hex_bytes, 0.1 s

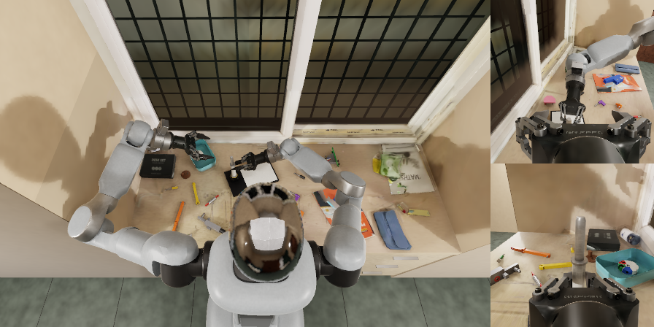R -84 1178 669, -93 35 -11, -12 0 99, 20. L -156 965 642, 85 51 14, 21 -8 -97, 102. Camera 1309, -2 86 50, 100 2 0

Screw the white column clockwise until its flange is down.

8077F880373980B83DD3C800800800800800800000
